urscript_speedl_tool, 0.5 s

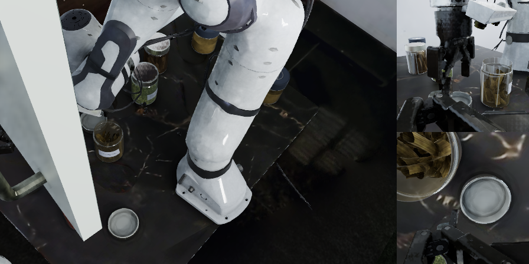R -164 937 605, 0 100 0, -98 0 20, 88. L -289 855 511, 94 3 33, 33 0 -94, 88. Camera 1004, 13 85 51, 99 -15 0

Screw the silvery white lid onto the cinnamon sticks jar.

speedl(in_tool([0.001, 0.001, 0.026, 0.00, 0.00, -0.10]), a=5) # right
rq_move(0) # right
speedl(in_tool([0.010, 0.013, -0.029, 0.04, 0.04, 0.00]), a=5) # left
rq_move(0) # left
